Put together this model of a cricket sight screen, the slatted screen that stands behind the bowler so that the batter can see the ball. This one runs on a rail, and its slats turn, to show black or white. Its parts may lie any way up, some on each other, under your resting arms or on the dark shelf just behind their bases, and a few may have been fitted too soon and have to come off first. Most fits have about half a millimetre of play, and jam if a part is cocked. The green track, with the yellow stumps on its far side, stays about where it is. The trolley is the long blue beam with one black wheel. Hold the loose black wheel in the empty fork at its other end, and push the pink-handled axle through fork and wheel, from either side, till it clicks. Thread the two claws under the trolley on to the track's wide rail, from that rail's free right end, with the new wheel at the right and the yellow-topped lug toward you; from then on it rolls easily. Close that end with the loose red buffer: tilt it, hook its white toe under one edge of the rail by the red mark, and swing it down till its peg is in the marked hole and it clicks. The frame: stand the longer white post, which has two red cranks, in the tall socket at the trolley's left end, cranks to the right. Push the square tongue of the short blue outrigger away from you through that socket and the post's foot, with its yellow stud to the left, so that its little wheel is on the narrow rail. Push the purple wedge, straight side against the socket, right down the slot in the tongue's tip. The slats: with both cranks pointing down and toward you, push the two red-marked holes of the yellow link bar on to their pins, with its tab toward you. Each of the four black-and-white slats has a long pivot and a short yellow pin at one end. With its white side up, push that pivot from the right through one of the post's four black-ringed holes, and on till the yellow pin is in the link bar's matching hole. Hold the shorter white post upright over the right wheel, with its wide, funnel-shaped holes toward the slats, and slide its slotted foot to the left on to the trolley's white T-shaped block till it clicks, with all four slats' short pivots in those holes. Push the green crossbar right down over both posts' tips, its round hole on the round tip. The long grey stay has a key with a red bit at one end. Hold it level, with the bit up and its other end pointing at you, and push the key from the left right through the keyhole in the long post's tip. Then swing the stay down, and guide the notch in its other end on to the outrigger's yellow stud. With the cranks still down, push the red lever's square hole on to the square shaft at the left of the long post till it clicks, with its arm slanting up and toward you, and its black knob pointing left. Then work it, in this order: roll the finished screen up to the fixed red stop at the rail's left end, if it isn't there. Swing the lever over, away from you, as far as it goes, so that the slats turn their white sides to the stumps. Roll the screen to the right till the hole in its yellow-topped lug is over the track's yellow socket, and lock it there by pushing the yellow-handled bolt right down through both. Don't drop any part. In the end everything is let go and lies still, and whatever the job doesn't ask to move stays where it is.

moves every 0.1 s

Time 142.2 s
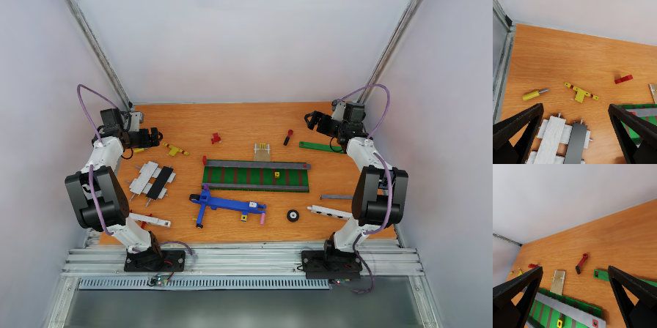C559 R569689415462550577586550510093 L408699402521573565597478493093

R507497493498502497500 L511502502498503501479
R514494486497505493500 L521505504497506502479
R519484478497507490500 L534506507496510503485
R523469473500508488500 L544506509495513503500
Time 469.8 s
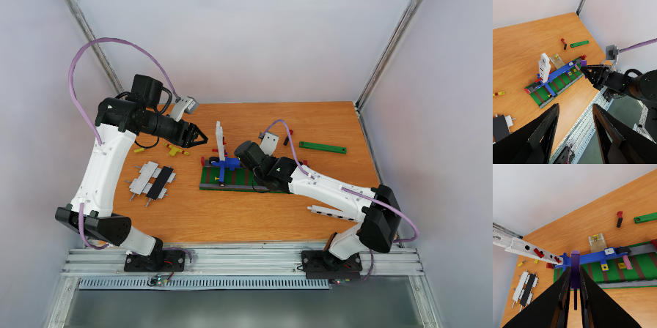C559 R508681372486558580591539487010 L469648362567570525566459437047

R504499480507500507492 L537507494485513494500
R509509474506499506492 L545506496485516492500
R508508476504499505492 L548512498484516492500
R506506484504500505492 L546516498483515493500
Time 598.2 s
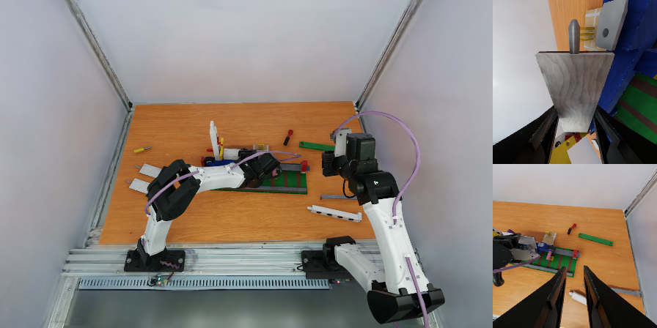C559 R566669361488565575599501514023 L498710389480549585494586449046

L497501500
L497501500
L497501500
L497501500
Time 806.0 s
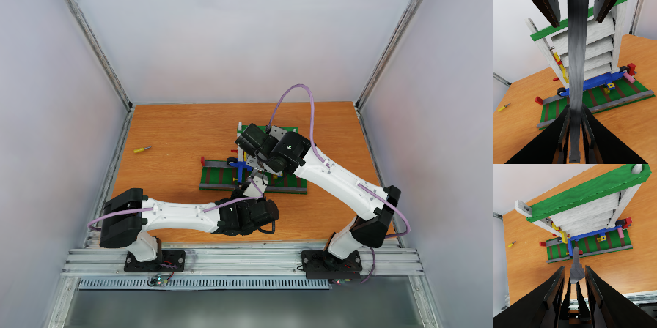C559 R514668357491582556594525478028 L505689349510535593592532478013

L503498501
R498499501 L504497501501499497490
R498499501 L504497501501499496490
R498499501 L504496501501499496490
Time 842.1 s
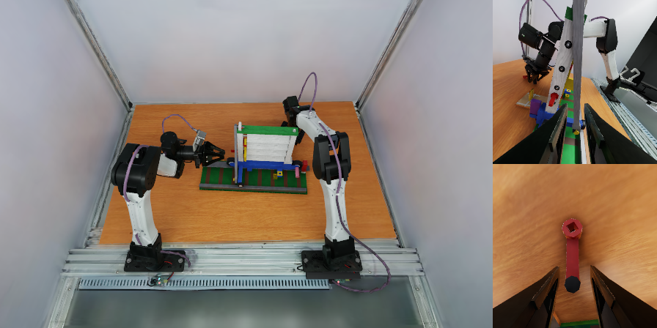C559 R548732422497597525590514458042 L481697380600499495495470405024

R501497500
R501497500
R501497500
R501497500
R501498500
R501498500500501500466
R501498500500501500466
R501498500500501500478
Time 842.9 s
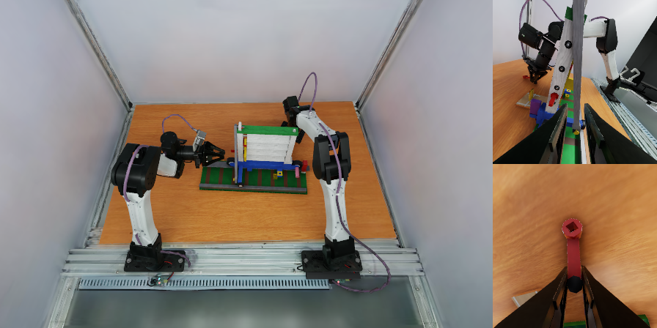C559 R548732422497597525590514458016 L481697380600499495495470405024

R501498500500501500492
R501498500500500500492
R501498500500500500492
R501498500
R500498500
hold
R500498500
R500498500
R500498500
hold
R500498501
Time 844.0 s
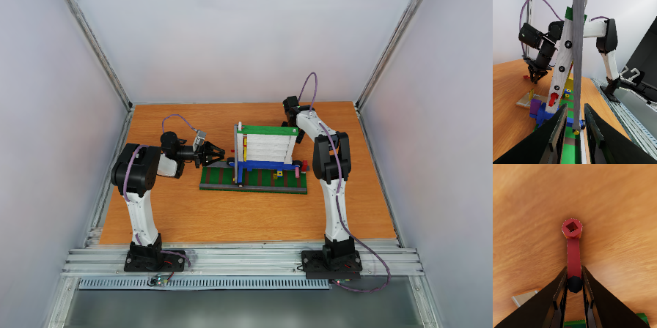C559 R548732421497597524589514457016 L481697380600499495495470405024

R500498502
R500498502
R499498502
R499498502
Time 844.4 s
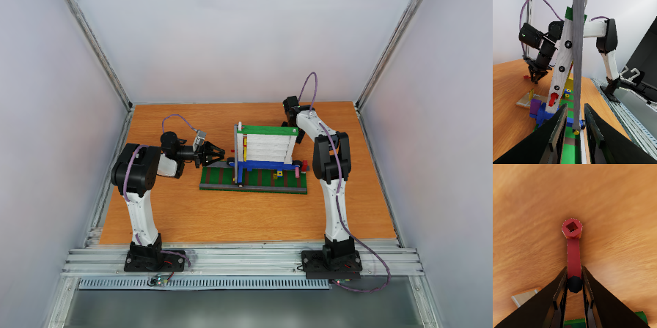C559 R548732421497597523589513457016 L481697380600499495495470405024

R499499503
R500499503
R502491500500500500490 L497495507504499499525
R505484498498500500490 L495489514508497499525
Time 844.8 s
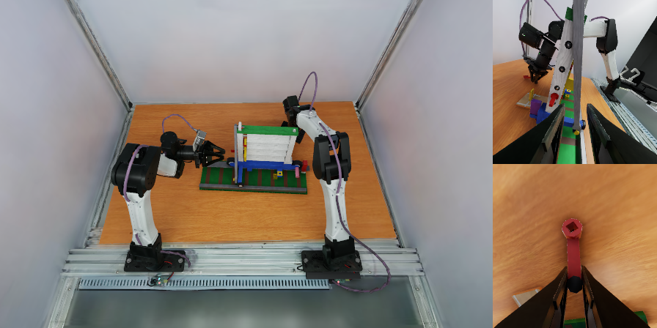C559 R548731421497597524589513457016 L481697381600498495495470405039

R506476497497500500490 L492482517515494499517
R507472495496499500490 L488477517519491499500
R508467496497499502490 L487475513523489499500
R508464496497499504490 L487470510526488499500
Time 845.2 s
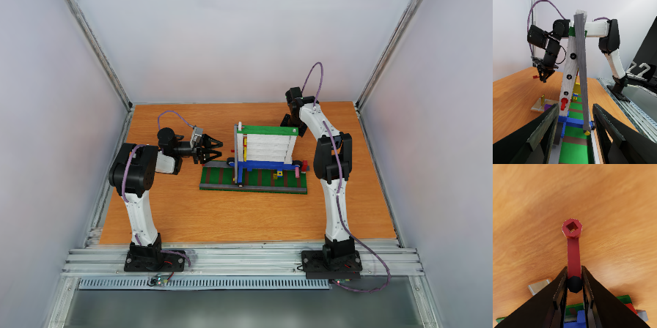C559 R549722423497597525589514457016 L479694384600498499499481402048

R505472495497499505490 L490473506522490499500
R502470495499499507490 L492479503519490500500
R498470492499498508490 L492485501517491501500
R495463493501498510490 L491487500517490501500
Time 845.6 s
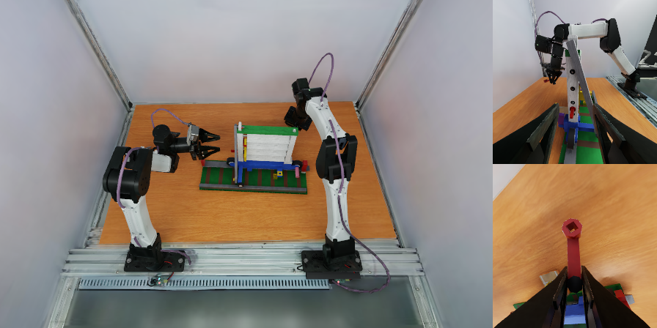C559 R551711424492596526587520456016 L477687386600497506506504400048

R495467496502498509490 L492490500513492501500
R493463495504499510490 L492491499513491501500
R492463492504499511490 L492492498513491501500
R489459491504499513490 L492491496515491502500
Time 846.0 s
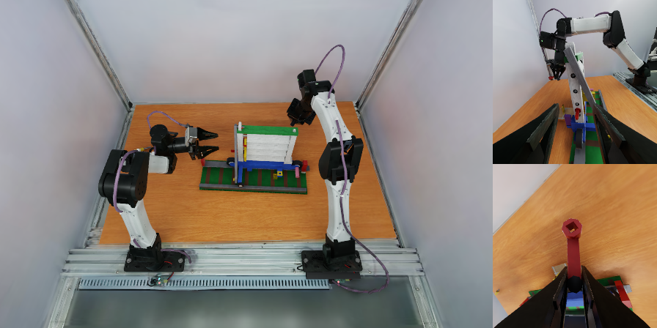C559 R550699423485594532586528457016 L476684386599497511511516402048

R491468494503500511490 L492490497513492502500
R489465493504500512490 L492490497514492502500
R487466491504501513490 L492492496514491502500
R485463488504501515490 L492494495514491503500
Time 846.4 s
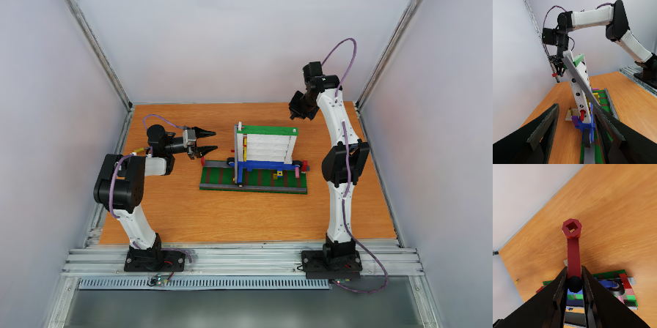C559 R548687422477590538583539459016 L474682385599497515516529406048

R487471490503500512490 L493495496511492503500
R485472488502500513490 L493494496513492503500
R482475487501500514490 L493496495513492503500
R479473485501500516490 L492497494514491504500
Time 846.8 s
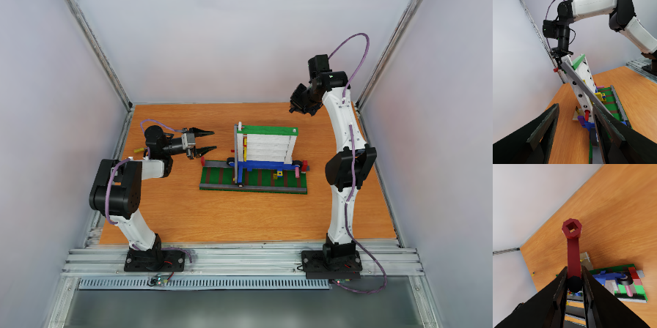C559 R545675419468584543578550461016 L474680384598497520519541411048

R482479487501499513490 L493497495511492503500
R481476485502499514490 L494496494513492504500
R478475485502498515490 L495497493513492505500
R474474483502498517490 L495499491514492505500
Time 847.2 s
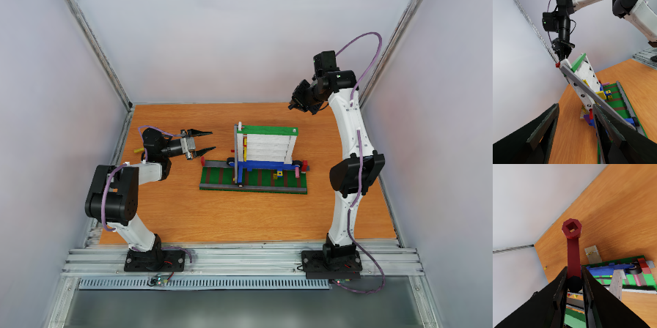C559 R543665413460579547571559462016 L473678382597497524522553418048

R476480489502498515490 L496499493511493504500
R473479486502497516490 L496500492512494505500
R471478485502497517490 L497502492512493506500
R468476481502496519490 L497502490514493507500
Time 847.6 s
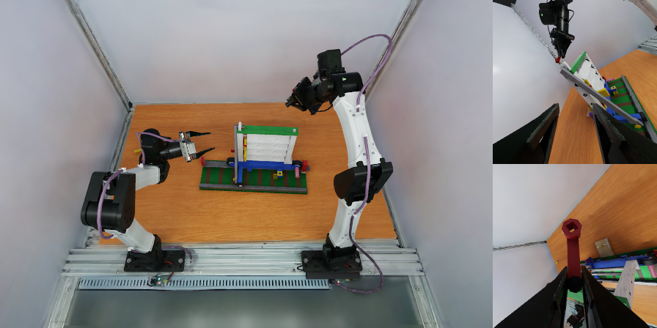C559 R538657407451572549563568463016 L472677381596498529523563426048

R473481486502496515490 L497501491511494505500
R471479484503496516490 L497503491511494506500
R470481483502496517490 L498505491511493506500
R466483478501495519490 L498506488513493508500
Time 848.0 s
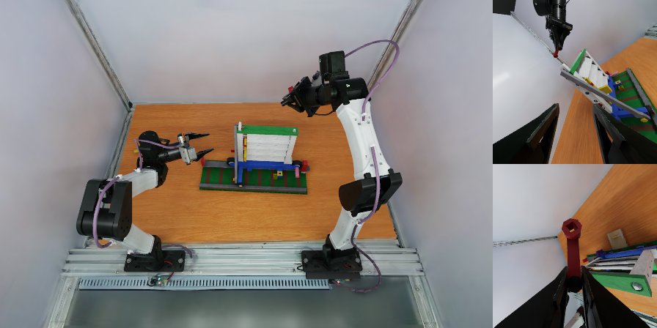C559 R533649400442564551554577466016 L471676379594499533523573435048

R471486484501495516490 L499503489510494506500
R470485482501495517490 L501503488511495507500
R469487480500494518490 L502506488510495507500
R465491474498493520490 L503508485511495508500
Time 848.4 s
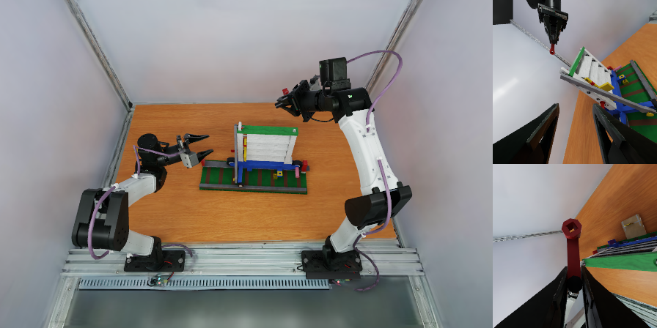C559 R527643392433555550544584467016 L471675376593501537521581445048

R461493470498492521490 L505505484511495508500
R460494469498492522490 L507503484510495508500
R460497470498492521490 L508502484509495507500
R460504472497491520490 L509501485507497505500
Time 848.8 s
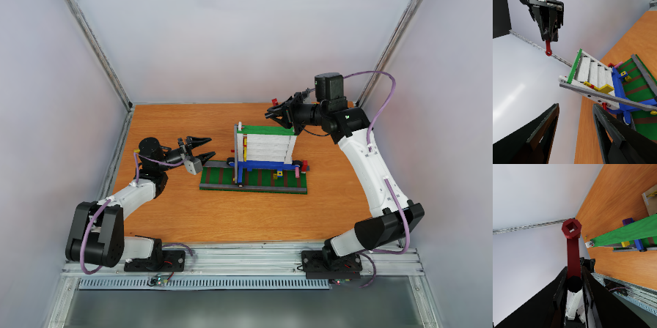C559 R518642379422544545531589467016 L474673372592502540518588456048

R460510474496491518490 L510501486504498504500
R462514476495491517490 L511500488503499503500
R461518478495492516490 L508503491501499502500
R461521480495493515490 L503504494
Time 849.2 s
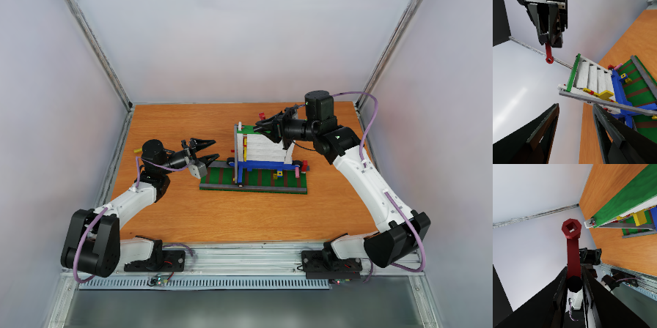C559 R509647370415535538521591463016 L477671369592502539516590459048

R465519484496493513490 L500505497
R464521488496494511490 L499505497
R464523491497495510490 L499505497
R466525491497496509490 L499505496
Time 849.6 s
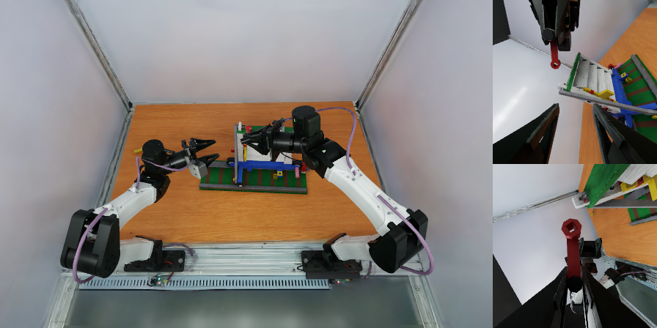C559 R500653363410530531515590459016 L477671369591502540516590459048

R468527493497497507490 L500504496
R472523497498498505490 L500504497
R474521500499498504490 L500502499
R476523501498498503490
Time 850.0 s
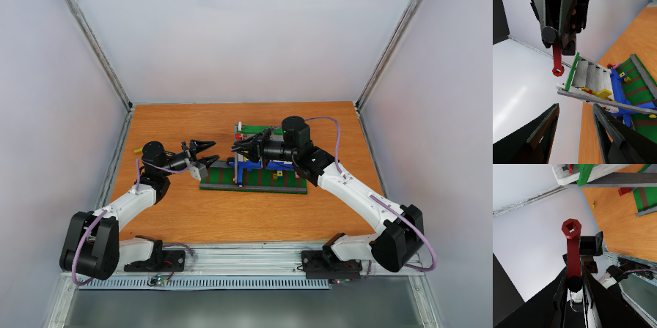C559 R493656360408525528512590458016 L477672368591503541515590459048

R479526503497498501490
R481527503497499500490
R483525502497498500490
R484525502497498500490
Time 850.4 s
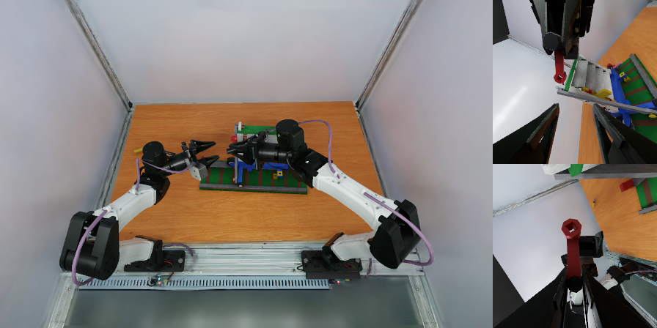C559 R490658360407525528511590457016 L477672368591503541515590459048

R485526502497498499490
R485527501497498499490
R485527500497498498490
R487526501497498499490
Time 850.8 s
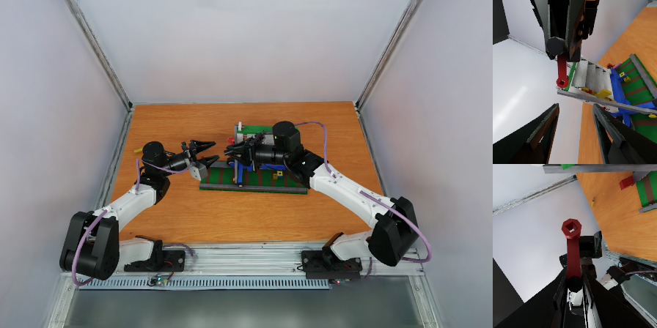C559 R488660359407525527511589456016 L477672368591503541515590459048

R489524502498498499490
R491522502
R492521502
R492520502498498498490
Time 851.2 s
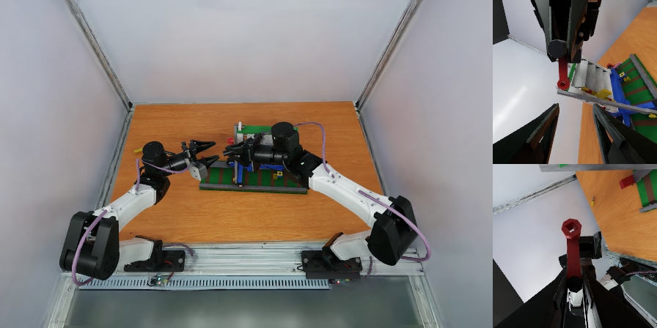C559 R487661359407525527511589457016 L477672368591503541515590459048

R492521502498498498490
R493520501498498498490
R495513499
R498502499
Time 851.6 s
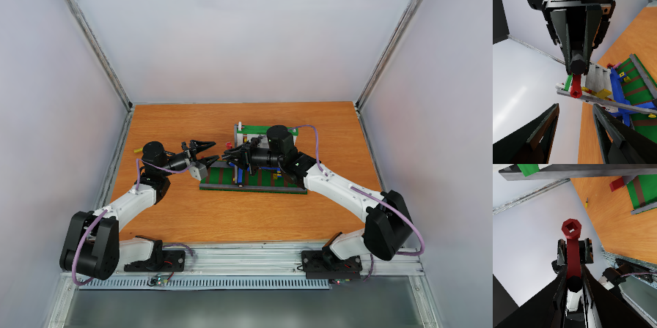C559 R485667360407528525514588454016 L477672368591503541515590459048

R499494499
R500495500
R500496499
R500497499
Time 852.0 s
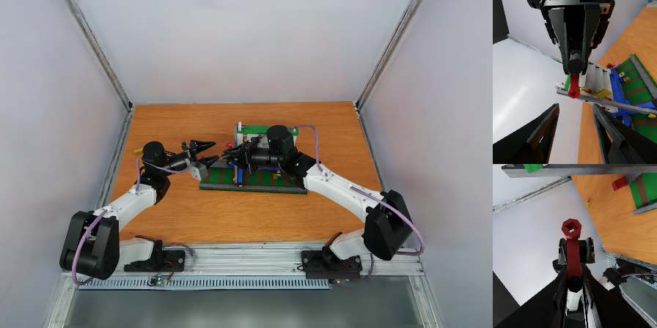C559 R485667360407527526513588455016 L477673368591503541515590459048

R500497499
R500497499
R500497499
R500497499
R500497499
R500497499 L502499502495499498500
R500498500 L504498504490498495500
R500498500 L507498505486498493500
R500497500 L509497506484499492500
R500498500 L510495507487499493500
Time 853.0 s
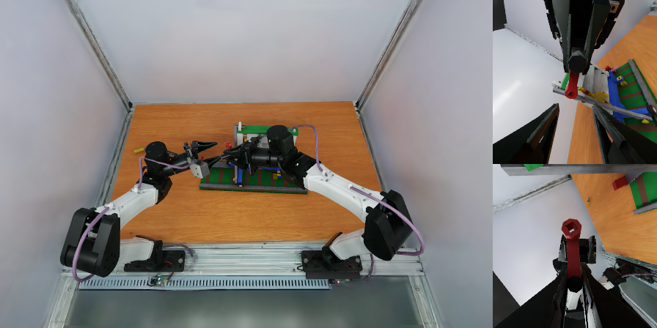C559 R485667360407527525513588455016 L478674369591504541519585450048

R500498500 L509493508490499494500
R500498500 L511489508495499495500
R500498500 L513486509498499496500
L514483509501499497500
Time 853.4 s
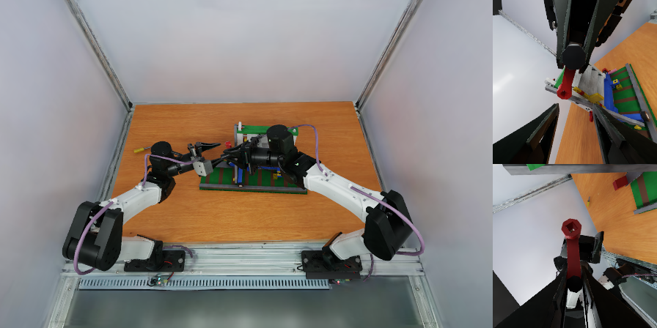C559 R485666360407527525513588455016 L481677370591506541522578441048

L513482510502499497500
L511482509503499497500
L510484508503499497500
L511484507503500497500
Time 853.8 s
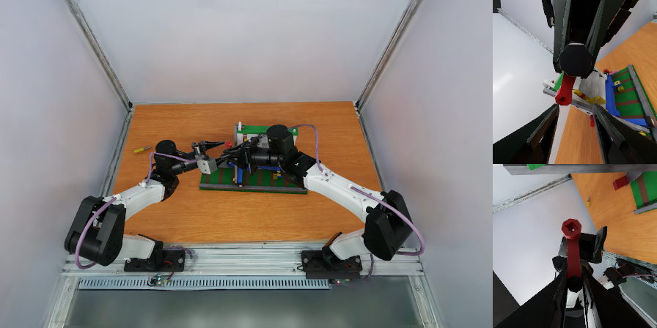C559 R485666360407527525513588455016 L484677372591506542522578441048

L512483507503500497500
L509482506503500497500
R500499498 L508482505503501497500
R499498497 L506481503503501497500
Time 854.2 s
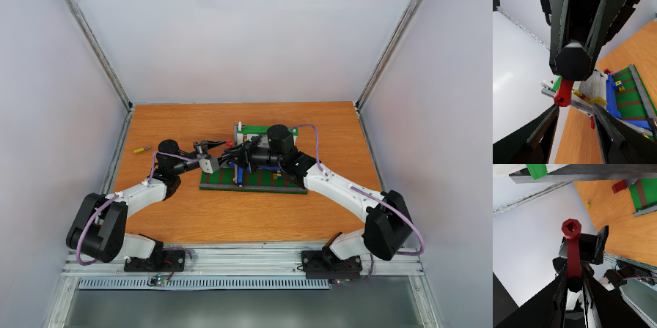C559 R486667361408528527513588455016 L485677373590506542523577441048

R499498496 L506481503503501497500
R499498496 L506481503503501497500
R499498496 L506481503504501498500
R498499496 L505483502503501498500
R497503496 L504488501503501499500
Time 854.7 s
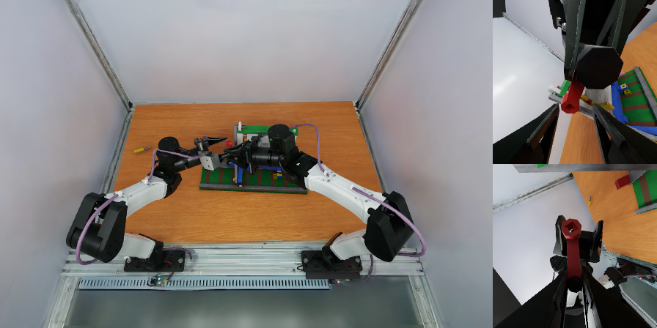C559 R485665359406526524513589456016 L487672374591503542524579444048

R499504501 L501497500
R502505507499504499490 L498504500
R503505509499505499490 L497505500
R503505509499505499490 L497505500
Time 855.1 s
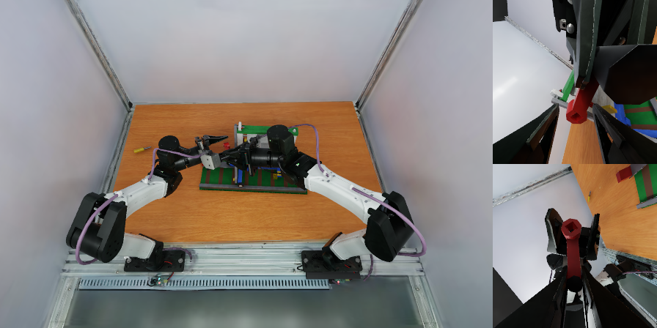C559 R485665358406526522514589456016 L487671374591502541524579444048

R503505508499504499490 L497505500
R502505507499504499490 L498505499
R501504505 L499505498
R500504503 L499504498
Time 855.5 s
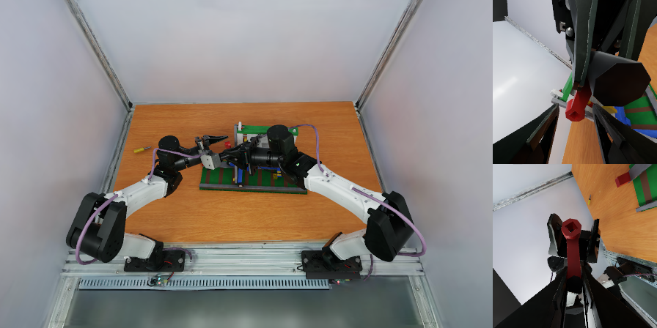C559 R485665359407526524513589456016 L487671374591502541524579444048

R500504502 L499505498
R500503500 L499504498
L500503499
hold
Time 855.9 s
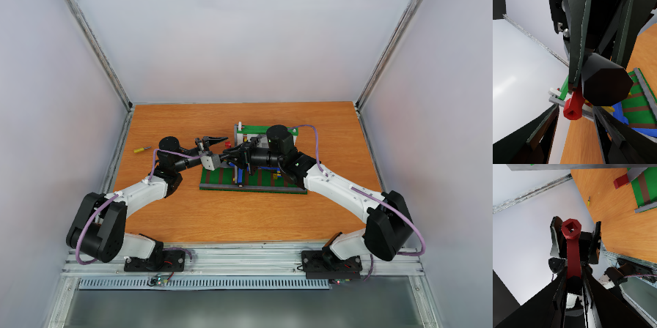C559 R485666359407527525513588455016 L487673373591503541523579443048

hold
L500500500500500500462
L500500500500500500462
L500500500500500500475
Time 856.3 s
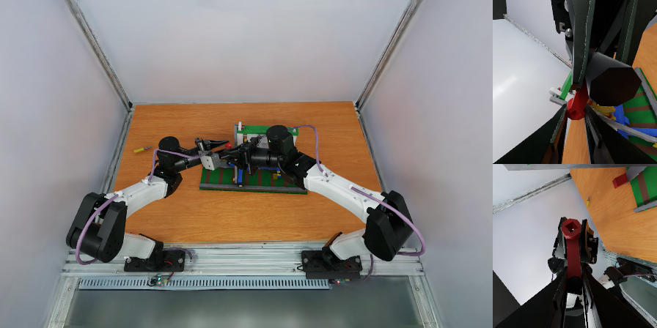C559 R485666359407527525513588454016 L487672374591503542524579444022

L500500499499501500489
L501500499499501500489
L501500499499501500489
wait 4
R500499500501499500516
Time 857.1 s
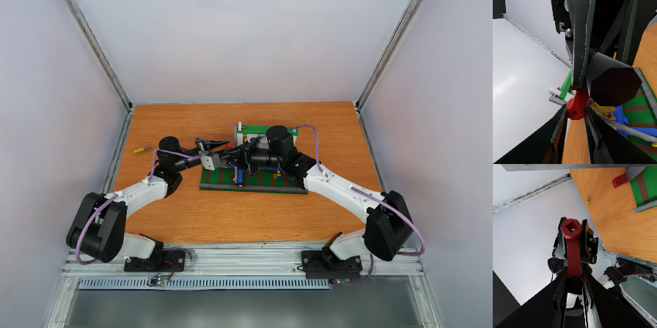C559 R485666359407527525513588454016 L487673374591503542524579443022

R500499500501499500516
R500499500501499500514
L499497501
L499496502
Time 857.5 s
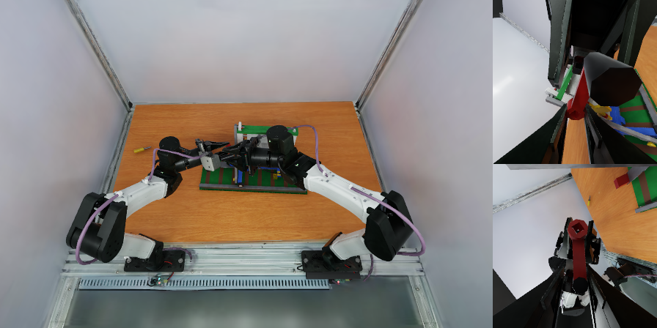C559 R485666359407526525513588455031 L487674373592504540522578442022

L499496502
L499496502
L499496502
R507500497 L495498496496500499490
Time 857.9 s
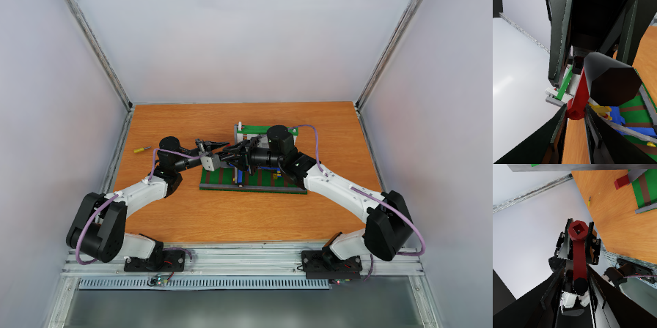C559 R485666360407526525513589455031 L487674373592504540522578441022

R515499495498499499500 L491500490491501500490
R522497492 L489503491484502500490
R527495489 L489508494478503500490
R525492487500499500500 L492515500473504500490
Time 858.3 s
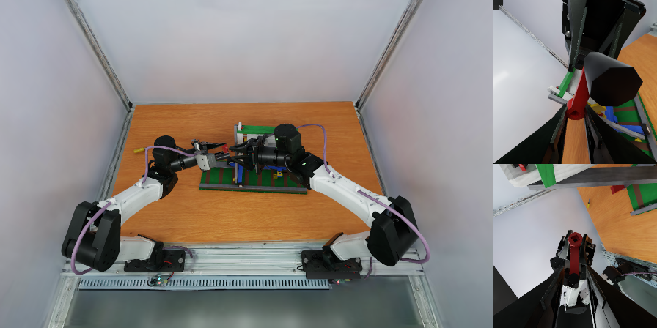C559 R491664360407526526512589455031 L484672371592507539523571433022

R523493488 L494516505470504499490
R513499494506500498500 L495515506469503498490
R505505500512501496500 L495517506467503497490
R498514504518502493500 L495518505466503497490
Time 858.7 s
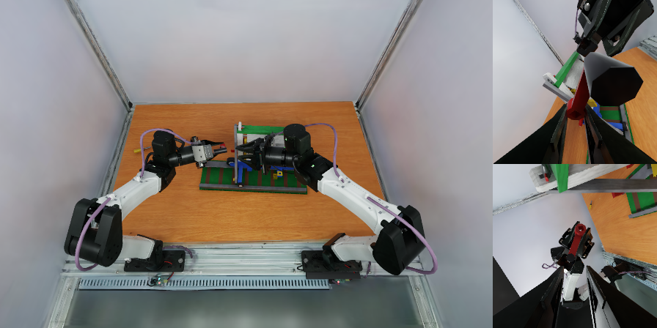C559 R495663359407526528513591461031 L482675373593514535523551417022

R496517509523503491500 L495517505466502497490
R494519511526504490500 L495516505466502496490
R493520513528504489500 L496515504466502496490
R493523514529505488500 L495515503466501495490
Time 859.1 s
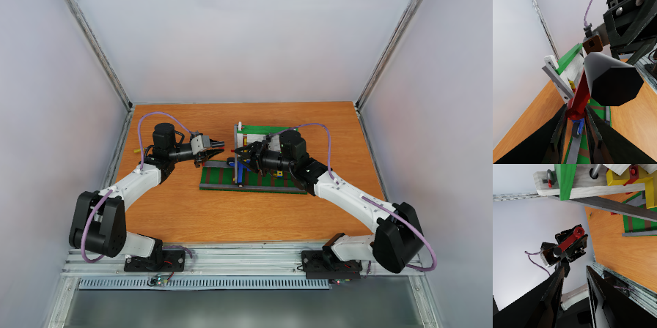C559 R494669361410527535522596481031 L481678376593520531525525407022

R494523514529505488500 L495514503467501495490
R495520513529505488500 L495513502467501495490
R496518512529505488500 L495512503467501495490
R497516511530506487500 L495512502467500495490
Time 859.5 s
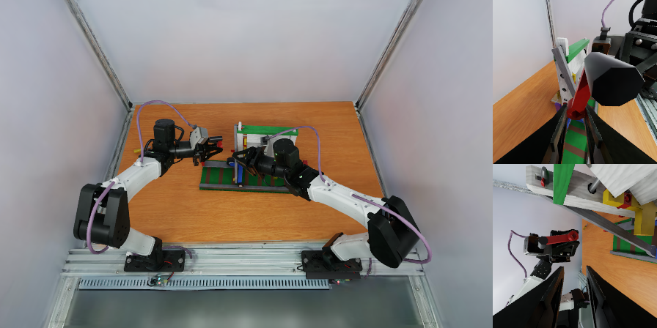C559 R493677364415528544533594504031 L479681378593524526528497404022

R498516510530506487500 L495512501467500494490
R500516510529506486500 L495511501467500494490
R501515510528506485500 L495510502467500494490
R503514509528506485500 L495509502467500494490
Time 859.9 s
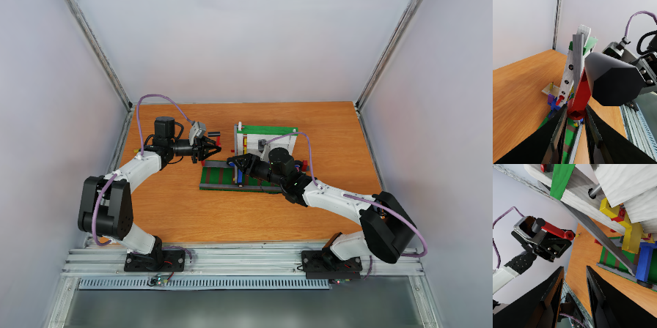C559 R492683365419528552544587523031 L478684379594527523530472409022

R503513507528506484500 L495509501467500493490
R505514506527506484500 L495509500467500493490
R505513505527507483500 L494509500467499493490
R507512504527507483500 L494508501467499493490
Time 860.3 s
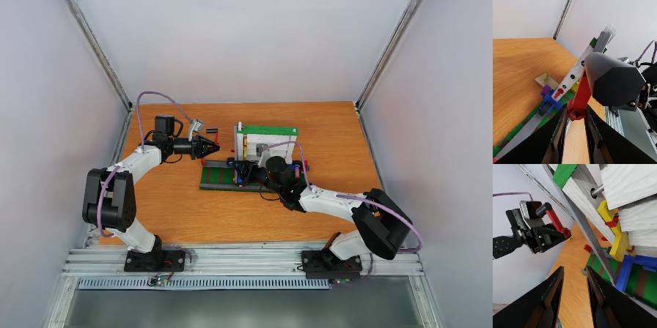C559 R493690366426527561560568542031 L476687381594528518531444423022

R508512504526507483500 L494507501468499492490
R510511503526507482500 L494507502468500491490
R511510503525508482500 L494508502468500491490
R512509501525508482500 L494507503468500491490
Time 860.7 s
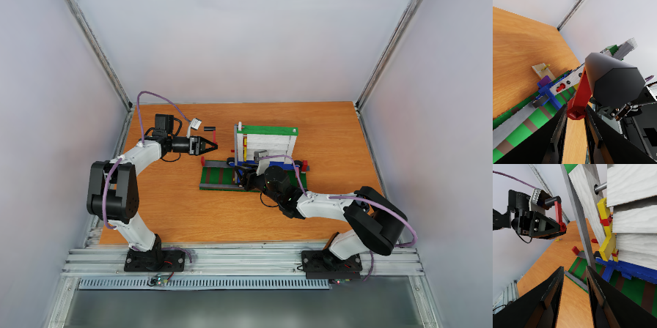C559 R496695366433525570571546553031 L474689384595527514530424443022

R513508500524508481500 L494507504469500490490
R515508499523508481500 L493508507474501489490
R516508498522508481500 L493509511479502488490
R515507497518507483500 L493514514490504489490
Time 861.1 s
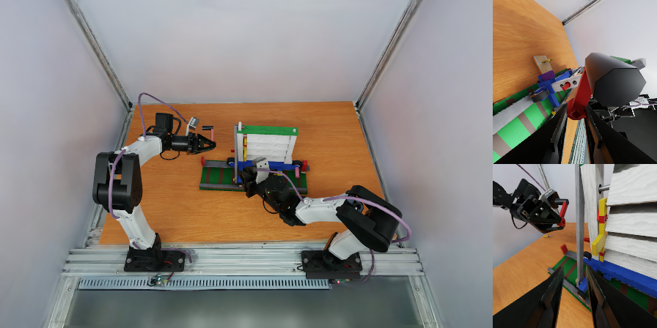C559 R499699365439523576579523556031 L472692387596525511527412461022

R513506497515506486500 L494516513498505489490
R510503498512505489500 L496515510504506490490
R507501499508504493500 L497508505506505492490
R506503498506504494500 L500503504515506493490
